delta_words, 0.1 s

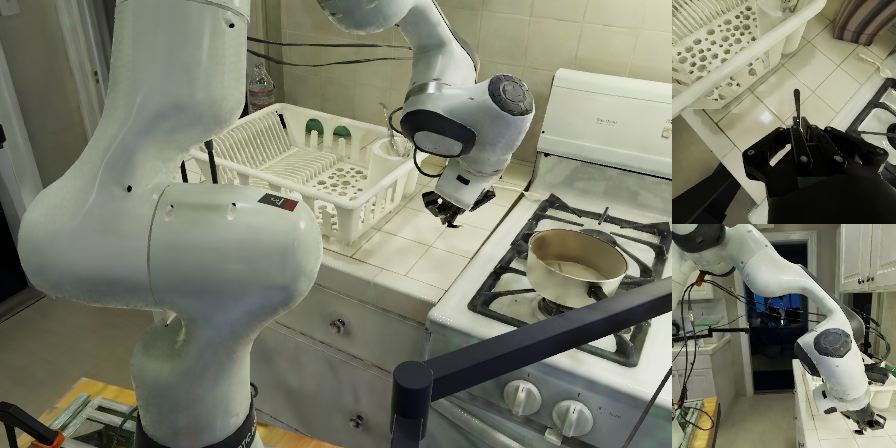R 204 562 951, -9 85 51, 97 -3 22, 9. Camera 628, 0 52 85, 100 0 0

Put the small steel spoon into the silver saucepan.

R right 37 up 51 near 48 tipnear 4 ccw 1 tipleft 1 close 8
